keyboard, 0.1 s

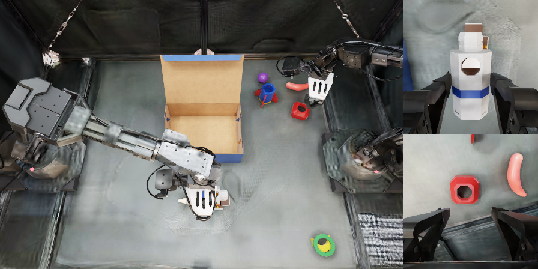R 335 747 488, 1 100 0, 33 0 94, 60. L -5 745 178, -2 100 0, 1 0 -100, 48. Camera 828, -2 90 43, 100 2 0

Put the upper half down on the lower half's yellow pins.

L> d1 f1 s2 x14
